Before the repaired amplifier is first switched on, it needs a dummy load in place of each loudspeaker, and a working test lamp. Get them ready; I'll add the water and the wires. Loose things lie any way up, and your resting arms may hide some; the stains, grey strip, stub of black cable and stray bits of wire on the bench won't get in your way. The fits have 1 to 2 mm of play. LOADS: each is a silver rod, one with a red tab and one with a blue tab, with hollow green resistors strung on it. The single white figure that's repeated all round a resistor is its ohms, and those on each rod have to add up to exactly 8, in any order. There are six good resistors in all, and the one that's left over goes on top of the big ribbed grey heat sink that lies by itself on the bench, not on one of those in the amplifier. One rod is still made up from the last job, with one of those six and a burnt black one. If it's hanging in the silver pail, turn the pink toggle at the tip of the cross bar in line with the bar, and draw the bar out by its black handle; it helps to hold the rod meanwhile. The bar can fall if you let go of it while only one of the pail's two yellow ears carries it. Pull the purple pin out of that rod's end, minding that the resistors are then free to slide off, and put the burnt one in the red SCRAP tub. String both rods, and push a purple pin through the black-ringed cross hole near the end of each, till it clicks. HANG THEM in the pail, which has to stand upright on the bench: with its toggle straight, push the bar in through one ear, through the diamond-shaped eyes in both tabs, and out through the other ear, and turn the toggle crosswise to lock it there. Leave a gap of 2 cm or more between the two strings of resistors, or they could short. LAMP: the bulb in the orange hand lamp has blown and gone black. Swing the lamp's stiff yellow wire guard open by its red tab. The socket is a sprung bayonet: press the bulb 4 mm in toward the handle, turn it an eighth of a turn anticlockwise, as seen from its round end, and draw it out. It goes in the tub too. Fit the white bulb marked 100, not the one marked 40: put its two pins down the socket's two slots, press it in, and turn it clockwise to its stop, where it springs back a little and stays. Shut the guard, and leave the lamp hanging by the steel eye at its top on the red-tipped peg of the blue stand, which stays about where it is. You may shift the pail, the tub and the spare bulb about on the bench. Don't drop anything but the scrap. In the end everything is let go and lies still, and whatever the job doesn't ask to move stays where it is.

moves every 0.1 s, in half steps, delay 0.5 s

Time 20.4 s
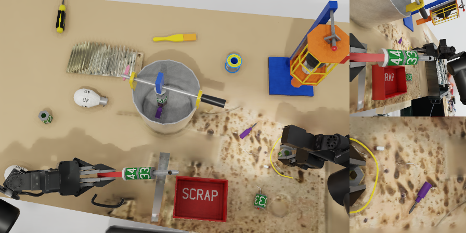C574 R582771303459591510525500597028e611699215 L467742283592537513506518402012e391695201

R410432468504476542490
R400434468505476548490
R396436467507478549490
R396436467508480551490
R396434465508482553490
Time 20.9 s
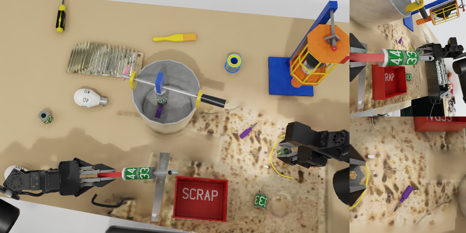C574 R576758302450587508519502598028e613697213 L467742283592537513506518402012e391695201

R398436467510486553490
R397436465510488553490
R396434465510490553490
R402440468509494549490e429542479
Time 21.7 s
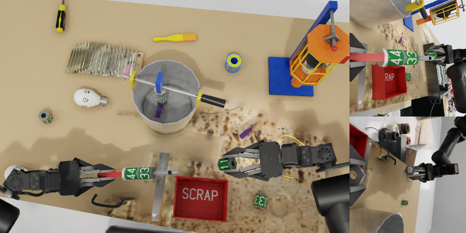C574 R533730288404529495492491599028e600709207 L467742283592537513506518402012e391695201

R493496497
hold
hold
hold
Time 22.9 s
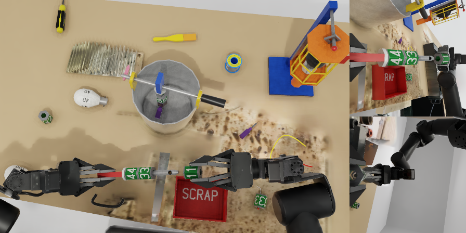C574 R514719282400497493494482598028e585716203 L467742283592537513506518402012e391695201

R480508502
R478508500
R467514500
R456518502e490504514
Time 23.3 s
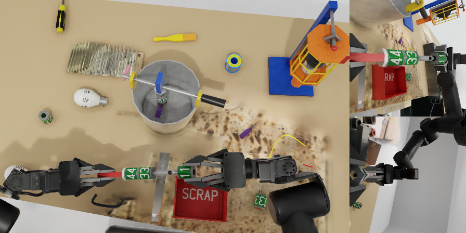C574 R510720283400500494494482598028e583717203 L467742283592537513506518402012e391695201

R453518501e493502516
R457518500
R467514500
R478508500
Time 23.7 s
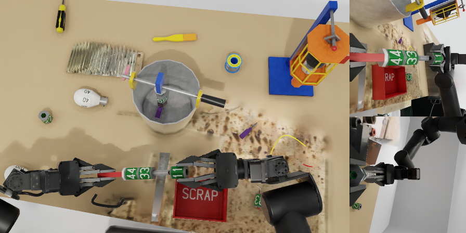C574 R507722283400500494494482598028e582717204 L467742283592537513506518402012e391695201

R488504500500500500514e510498510
R494502501500500500514e518496511
R498502498500498500512
hold
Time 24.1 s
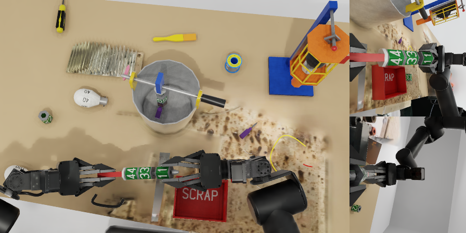C574 R498726283400500494494482598028e579718206 L467742283592537513507518402012e391695201

hold
hold
hold
R533502502
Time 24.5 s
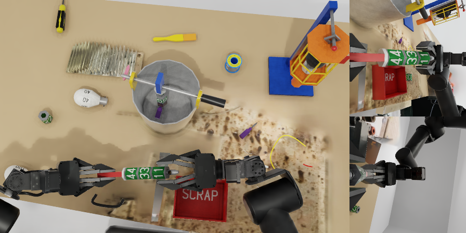C574 R495726283400499493494482598038e580718208 L467742283592537513507518402012e391695201

R566500504
R585508510501502494500
R588512512504500489500
R572524523512496467500
R553536535518494448500
R546530538522492443500
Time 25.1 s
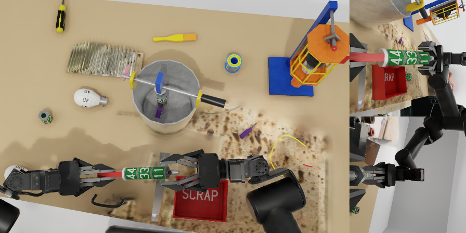C574 R500726283400499492493481598040e582717208 L467742283592537513506518402012e391695201

R544532536522490443500
R544532536524490443500e526480542
R544532536524490443500e520482539
R542530537522490445500
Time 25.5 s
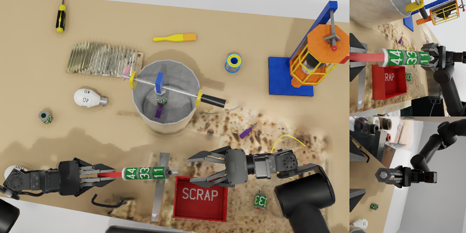C574 R514730285401511491489480597040e590714209 L467742283592537513506518402012e391695201

R542530537522490445500
R542530537522490443500
R541530535522490443500
R539530535522490445500
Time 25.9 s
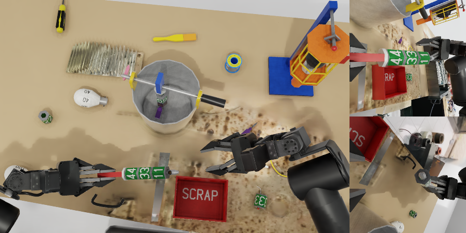C574 R525740294419559491470472591040e599708219 L467742283592537513506518402012e391695201

R539532535520490445500
R539532535520490443500
R537532536520490443500e494488542
R532530530519490450500e493488536
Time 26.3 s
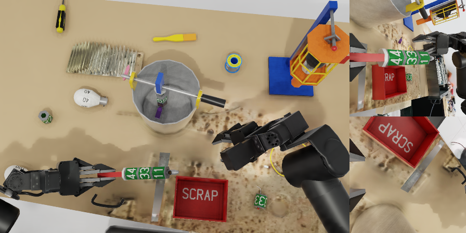C574 R536748301452588498452476584040e602704227 L467742283592537513506518402012e391695201

R532526527516490454500
R522520518512494467500
R513514514508496478500
R505508507504498489500
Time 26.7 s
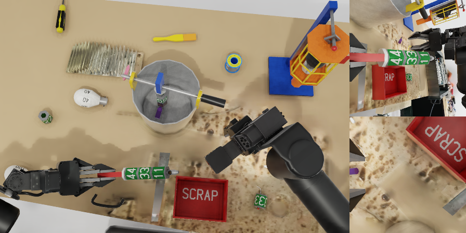C574 R546755309493599511438487578040e601702234 L467742283592537513506518402012e391695201

R498502502
hold
hold
R503522507500502500492
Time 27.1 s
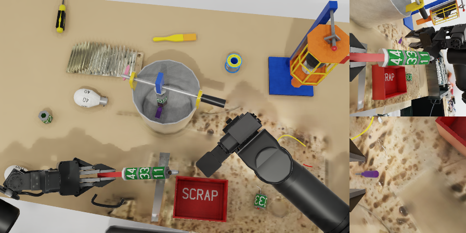C574 R552760314522595522432498573040e599701240 L467742283592537513506518402012e391695201

R510544512500504500492
R514548510500502500494
R512542508
R507536505
R505532505
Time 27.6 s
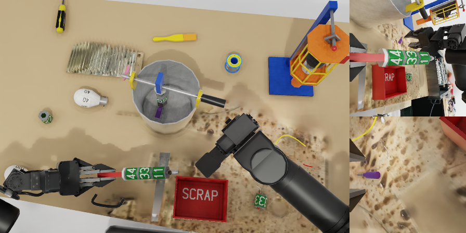C574 R553761315525594523432500573039e598702240 L467742283592537513506518402012e391695201

R502520502500500500467
R500508500500500500467
R498502498500500500480
R498502498500500500488
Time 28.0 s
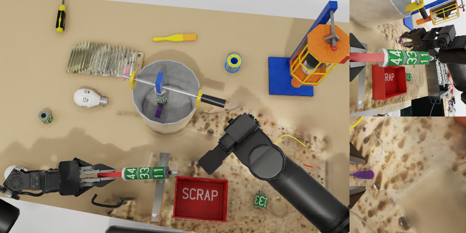C574 R555769318525594524433499574033e597703240 L467742283592537513506518402012e391695201

R498502498500500500488
R498502498500500500488
hold
hold
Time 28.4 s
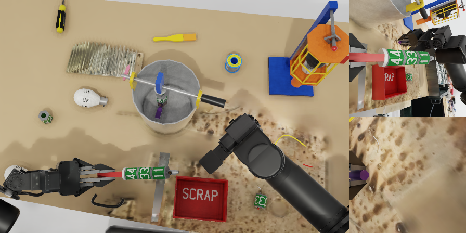C574 R556773318525594523433499574014e596703241 L467742283592537513506518402012e391695201

hold
R498468498
R497432496498500502490
R480400492505498515490
R464386482507496527490
R449386467505494538490
R444386462504496542490
R439390457500498543490
R434394454496498544490
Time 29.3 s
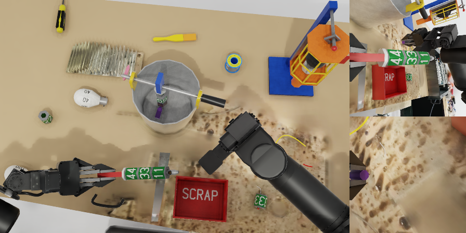C574 R555764316523595522433499574014e598702240 L467742283592537513506518402012e391695201

R427398451490498543490e510490500
R425400449486498541490e502492512
R422404452481496536490
R413410450474496536490
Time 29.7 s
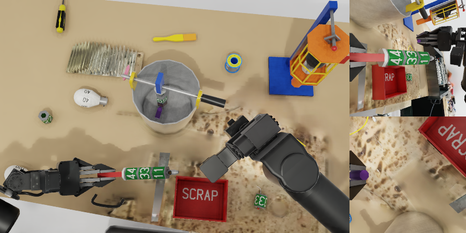C574 R543741309495597524434479572014e605699235 L467742283592537513506518402012e391695201

R402420446465498529490e450508558
R397432442456498523490e441498574
R407460449454500507490
R418488457455502497490
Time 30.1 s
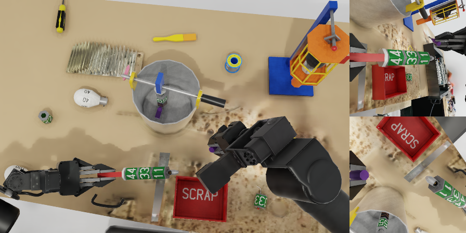C574 R527721297464593513442467574014e605698236 L467742283592537513506518402012e391695201

R442508472466502492490
R465518486476502490490e482474542
R485512497489502494490e499480525
R499502506
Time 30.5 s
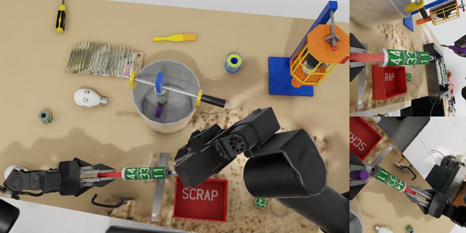C574 R507707285448584485447481583014e595700246 L467742283592537513506518402012e391695201

R501498504
R501498504
R503498504
R503498504
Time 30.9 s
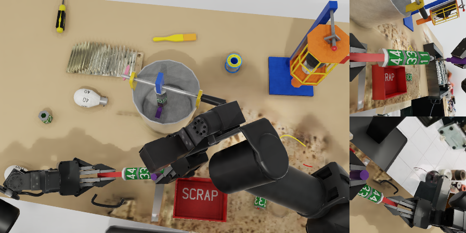C574 R496709279451580466448504585014e585698256 L467742283592537513506518402012e391695201

R501498504
R501498504
R501498504
R501498504
R501498504
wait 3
R505506503
R509514506
R511518504
R508518500e527480505
R506516501e532472508
R511514504
R504508499
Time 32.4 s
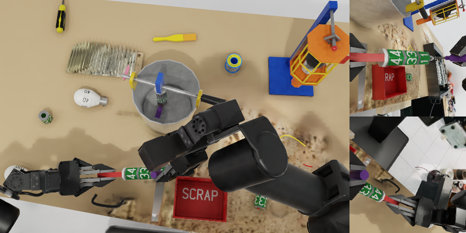C574 R497710280451581467448503586014e586697257 L467742283592537513506518402012e391695201

R502504500
hold
hold
R504510501
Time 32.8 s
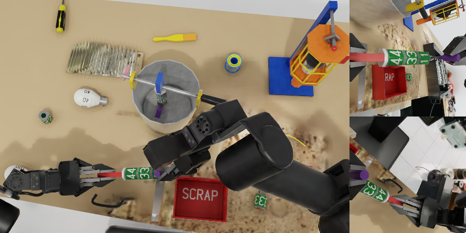C574 R498713281451581467449504586014e591695256 L467742283592537513506518402012e391695201

R509520502
R511522504
R511522504e525480501
R509522504e527476503
R511520506
R507512503
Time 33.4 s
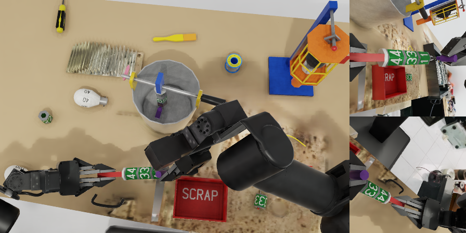C574 R499715281451581467448504586014e592695256 L467742283592537513507518402012e391695201

R504506501
R502504500
hold
hold
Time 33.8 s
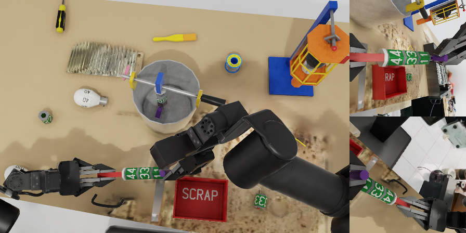C574 R501719282451581467448504586014e595693255 L467742283592537513506518402012e391695201

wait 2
R502502502498502500514
R502500502498502500514
R500498500500500500511
R497496496e505492505
R497498496e505492505
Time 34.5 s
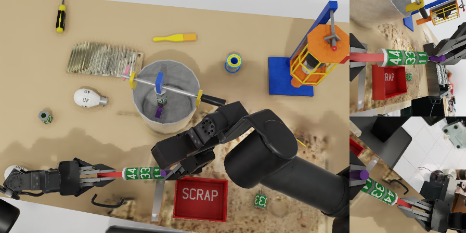C574 R501720282451581467448504586014e596693255 L467742283592537513506518402012e391695201

R500496498
R500496498
R498496498
R498496498
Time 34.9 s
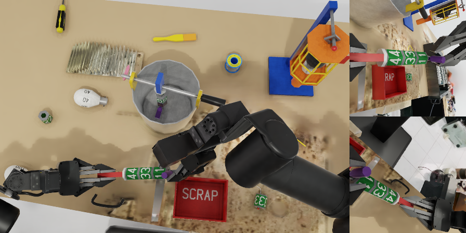C574 R501720282451581467449504586026e596693255 L467742283592537513506518402012e391695201

R498496498
R497496496
R497496496
R498498498
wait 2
R514472510
R530446519
R551456553501520504528 L481516520504502509490
R565478575497538507528 L461534542506506519490
R576502589495550507518e546490463 L441548562507508527490
R577512595500556508505e539498458 L431556574510508533490
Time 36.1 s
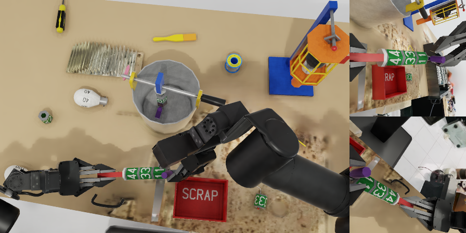C574 R502719282451581467449505586026e597691255 L467742283592537513506518402012e391695201

R582520596502556510500 L429556577511508535490
R581526592502556512500 L433552576508508533490
R575528583502550510500 L452554556505504524490
R565526573502544508500 L469554539503502516490
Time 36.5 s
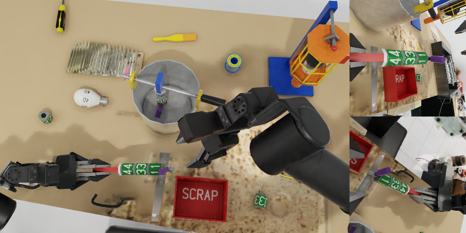C574 R513713294443578475465504594051e603688252 L462747288589545511502520402012e390695206

R547522556502532508500 L489548514502500508490
R532516539502522508500 L497538507
R514510518501512504500 L500530500
R502502502 L500522502
